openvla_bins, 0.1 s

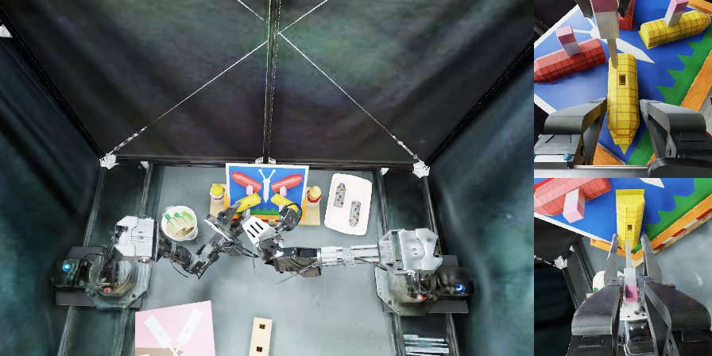R -54 132 1102, -37 -35 86, 55 66 51, 12. L -81 97 1186, 62 -74 25, 54 64 55, 32. Camera 1244, 3 -43 -90

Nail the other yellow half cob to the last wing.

128 127 130 128 128 128 0 128 127 128 128 129 128 0
